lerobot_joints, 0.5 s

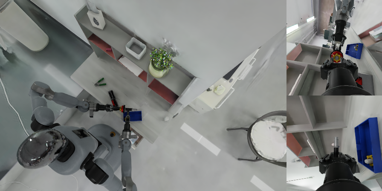R joints -79 47 -13 103 120 5 -21, 410 -63 127, 81 58 -8, -13 4 -99, 22. L joints 45 -32 55 -106 37 5 -32, 368 2 134, 58 -81 -10, -24 -4 -97, 31. Camera 288 -314 1611, 20 15 -97, 62 -79 0
{"right_j1.pos": -78.8, "right_j2.pos": 46.9, "right_j3.pos": -12.8, "right_j4.pos": 103.5, "right_j5.pos": 120.5, "right_j6.pos": 5.0, "right_j7.pos": -21.1, "right_grip.pos": 22, "left_j1.pos": 45.2, "left_j2.pos": -31.6, "left_j3.pos": 55.2, "left_j4.pos": -105.5, "left_j5.pos": 37.0, "left_j6.pos": 5.1, "left_j7.pos": -31.6, "left_grip.pos": 31}

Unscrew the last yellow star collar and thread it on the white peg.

{"right_j1.pos": -78.8, "right_j2.pos": 46.9, "right_j3.pos": -12.8, "right_j4.pos": 103.5, "right_j5.pos": 120.5, "right_j6.pos": 5.1, "right_j7.pos": -21.2, "right_grip.pos": 0, "left_j1.pos": 51.3, "left_j2.pos": -31.4, "left_j3.pos": 47.3, "left_j4.pos": -105.5, "left_j5.pos": -18.0, "left_j6.pos": -24.1, "left_j7.pos": -16.7, "left_grip.pos": 0}
